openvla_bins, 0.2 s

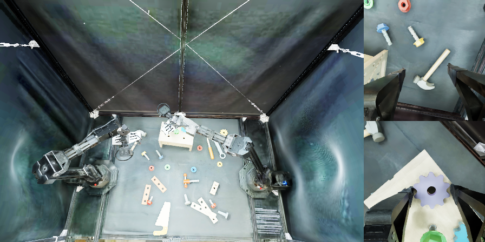R -75 33 1205, -32 13 94, 71 -62 33, 51. L -270 136 1109, 12 53 84, -98 19 2, 59. Camera 1240, 3 -44 -90

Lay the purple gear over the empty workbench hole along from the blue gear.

128 128 128 128 128 128 170 128 128 128 128 128 128 255
